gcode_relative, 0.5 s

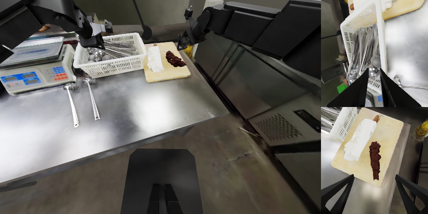R 766 -111 177, 47 32 -82, 58 -81 1, 99. L 688 311 210, 58 -4 -81, -81 -15 -57, 25. Base. Camera 215 24 437, 50 0 -86, 1 -100 1

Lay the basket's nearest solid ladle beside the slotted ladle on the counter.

T1 G91 G1 X0.0 Y0.0 Z0.0 A0.0 B0.0 C0.0 S100.0
T2 G91 G1 X20.7 Y-7.4 Z4.5 A13.4 B14.1 C6.8 S26.1
